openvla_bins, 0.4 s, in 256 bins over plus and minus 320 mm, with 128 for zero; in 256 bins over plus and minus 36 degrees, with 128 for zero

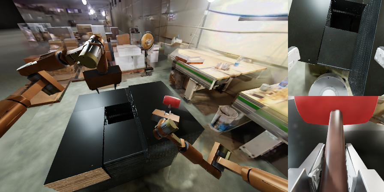R 171 112 694, 39 -20 90, 91 25 -33, 17. L -212 -38 559, -21 47 86, 88 -30 38, 84. Base. Camera 883, 0 -79 -61

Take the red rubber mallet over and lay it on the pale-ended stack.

128 122 123 128 127 129 0 128 128 128 128 128 128 255 128 128 128
